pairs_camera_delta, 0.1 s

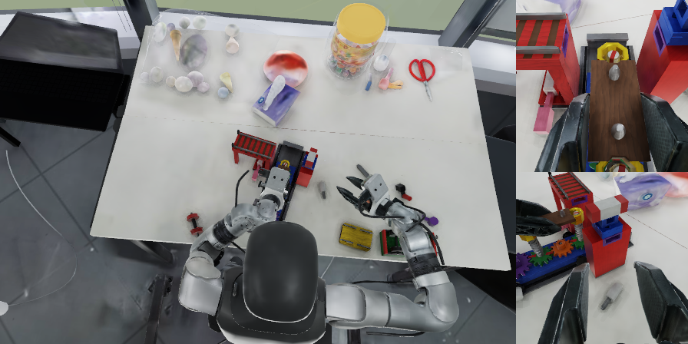R 225 31 896, -65 -48 60, 72 -63 28, 33. L 62 16 966, 27 -56 79, 94 32 -10, 34. Camera 993, 2 -39 -92

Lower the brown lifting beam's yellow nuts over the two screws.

R: position x=+0 y=+0 z=+0 grip=-1 | L: position x=+2 y=+1 z=+1 rotation rx=+0.3 ry=+0.5 rz=-0.2 grip=-14
